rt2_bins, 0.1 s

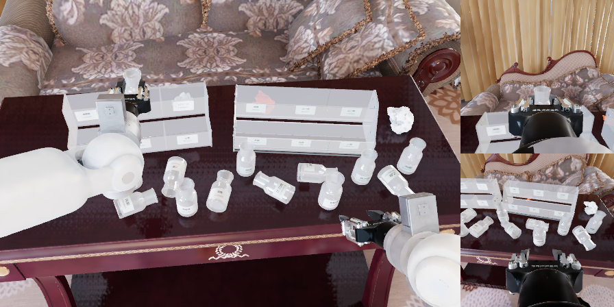R 467 -274 102, 73 13 -67, 17 -99 0, 57. L 750 175 206, 98 3 -21, 3 -100 0, 34. Camera -3 -11 838, 65 -2 -76, -2 -100 1

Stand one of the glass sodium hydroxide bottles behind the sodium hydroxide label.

0 128 128 128 128 128 128 115 136 126 128 128 127 128 255
